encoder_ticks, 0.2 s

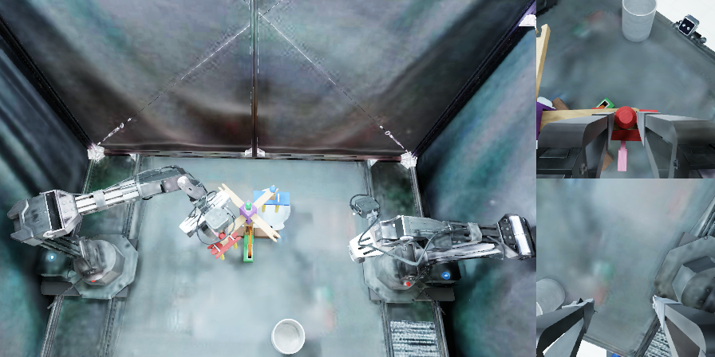R joints 1 -44 33 -2 92 71, 0 -310 251, 0 14 -99, 36 -92 -13, 51. L joints 25 -5 15 -37 70 78, 49 82 229, -44 -42 -80, -71 71 2, 20. Camera -253 -18 1228, 43 -3 -90, 1 -100 3
2058,1546,2421,2031,3094,2856,51,2332,1991,2215,1632,2846,2935,20

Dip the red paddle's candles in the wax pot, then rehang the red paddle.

2058,1546,2421,2031,3094,2856,52,2324,1968,2226,1635,2846,2919,0
